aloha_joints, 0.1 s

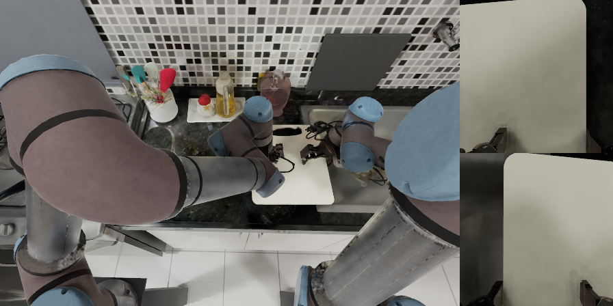R joints 73 -70 127 -144 -82 -17, 473 -295 19, -1 15 -99, 0 99 15, 87. L joints 38 -54 104 -145 -96 -52, 474 -102 18, 0 -15 -99, -1 99 -15, 88. Camera 72 1 806, 49 2 -87, 2 -100 -1
[0.664, -0.951, 1.810, -2.534, -1.669, -0.907, 1.00, 1.277, -1.221, 2.219, -2.505, -1.427, -0.292, 1.00]

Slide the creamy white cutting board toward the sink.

[0.650, -0.936, 1.778, -2.525, -1.672, -0.918, 1.00, 1.253, -1.223, 2.217, -2.499, -1.424, -0.319, 1.00]
